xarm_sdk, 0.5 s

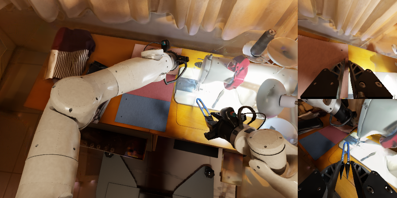R 370 -153 97, 59 39 -71, 56 -83 0, 26. L 647 -30 31, 61 -39 -69, -9 -90 43, 8. Camera 117 32 800, 39 5 -92, 11 -99 -1
right.set_servo_cartesian([370.0, -152.6, 96.7, 179.6, -44.9, 34.0])
right.set_gripper_position(269)
left.set_servo_cartesian([646.9, -30.1, 31.3, 148.3, -35.7, 14.4])
left.set_gripper_position(85)

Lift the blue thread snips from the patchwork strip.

right.set_servo_cartesian([370.0, -152.6, 96.7, 179.7, -44.9, 34.0])
right.set_gripper_position(0)
left.set_servo_cartesian([646.9, -32.4, 22.4, 148.5, -35.7, 13.6])
left.set_gripper_position(0)
